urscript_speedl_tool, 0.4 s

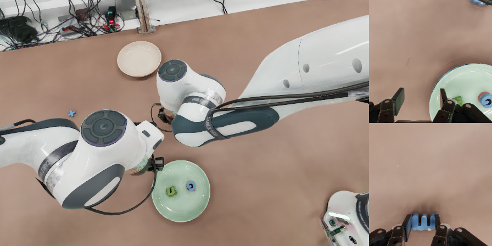R -29 730 288, 0 100 -1, 96 0 -28, 36. L -128 643 105, -1 100 1, 100 1 7, 53. Camera 747, 0 92 38, 100 0 0

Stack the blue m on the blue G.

speedl(in_tool([-0.069, 0.038, -0.148, 0.00, 0.00, 0.00]), a=5) # right
rq_move(254) # right
speedl(in_tool([0.179, -0.218, 0.013, -0.01, -0.01, 0.23]), a=5) # left
rq_move(34) # left
